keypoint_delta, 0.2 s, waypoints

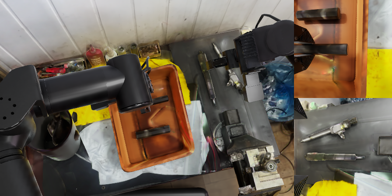R 256 947 373, -5 97 26, -98 0 -21, 103. L -8 992 248, 15 99 4, -25 0 97, 22. Camera 1073, 0 97 26, 100 0 0

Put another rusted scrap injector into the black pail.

R501500501498501498498499498 L466436488518494504511497547
